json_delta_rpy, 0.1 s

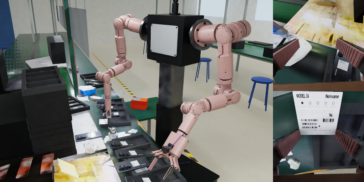R 294 -319 43, -1 -1 -100, -51 -86 1, 77. L 570 447 192, 74 1 -68, -1 -100 -2, 81. Base. Camera 1145 1008 849, -60 -72 -34, -77 64 0

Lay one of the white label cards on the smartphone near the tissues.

{"right": {"position": {"x": -1.4, "y": 0.2, "z": -5.5}, "rotation": {"roll": -0.1, "pitch": 0.3, "yaw": -0.1}, "grip": 0.91}}
